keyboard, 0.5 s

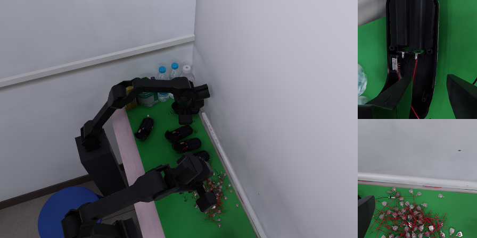R 108 888 343, 70 64 31, 41 -1 -91, 86. L 35 1095 780, 3 95 32, 4 32 -95, 27. Camera 1166, 1 83 55, 100 -1 0

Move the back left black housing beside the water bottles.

L> f28 w3 x1
